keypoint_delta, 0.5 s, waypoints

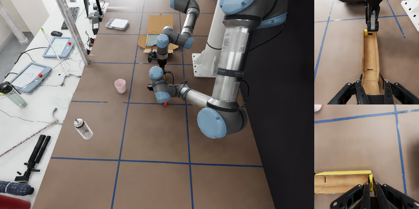R 33 994 989, 1 100 5, 15 -5 99, 10. L 5 995 806, 5 94 34, 99 0 -15, 55. Camera 1020, 0 82 57, 100 1 0

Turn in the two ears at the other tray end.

R500500500501499509499500490 L500499502468500504532500495
